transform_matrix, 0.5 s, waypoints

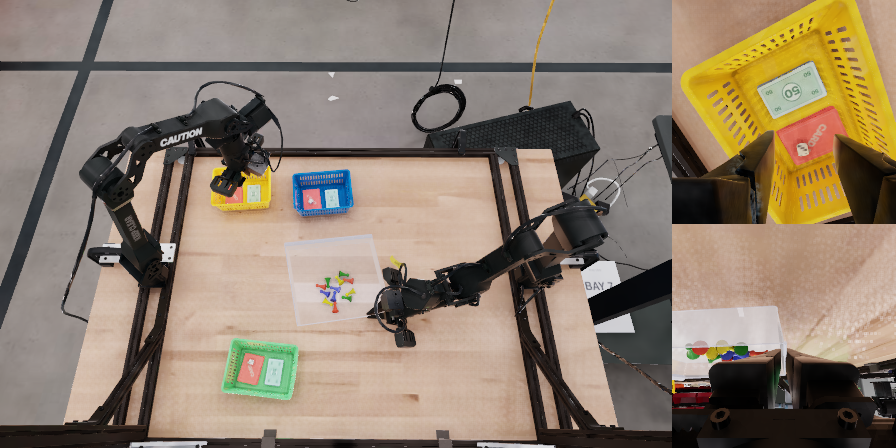R -96 -74 32, -12 77 -63, -99 -13 2, 2. L 240 248 92, -1 0 -100, -93 37 1, 29. Camera -315 5 1036, 41 1 -91, 1 -100 -1
right matrix: 0.067 -0.991 -0.120 -0.096 -0.628 -0.135 0.767 -0.074 -0.776 0.024 -0.631 0.032; gripper: 0.002
left matrix: -0.373 -0.928 -0.006 0.240 -0.928 0.373 0.002 0.248 0.000 0.006 -1.000 0.092; gripper: 0.029

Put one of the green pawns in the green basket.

right matrix: 0.066 -0.990 -0.121 -0.096 -0.628 -0.135 0.767 -0.073 -0.776 0.025 -0.631 0.032; gripper: 0.000
left matrix: -0.919 -0.395 0.001 0.129 -0.395 0.919 0.004 0.098 -0.002 0.003 -1.000 0.080; gripper: 0.030
